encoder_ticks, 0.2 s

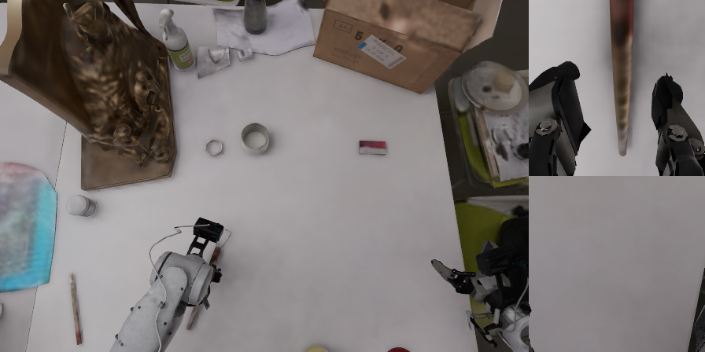R joints -97 -46 102 -118 -42 -4 49, 459 -341 195, 79 23 -57, 27 -96 -1, 120. L joints 45 -54 -44 -83 39 9 -86, 435 254 56, 3 -1 -100, -35 -94 0, 48. Camera 461 99 940, 25 -1 -97, -3 -100 0
949,1527,3213,711,1567,2002,2601,120,2559,1428,1551,1107,2492,2153,1064,48

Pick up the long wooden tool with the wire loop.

949,1527,3213,711,1567,2002,2601,120,2527,1425,1600,1136,2464,2163,1081,48
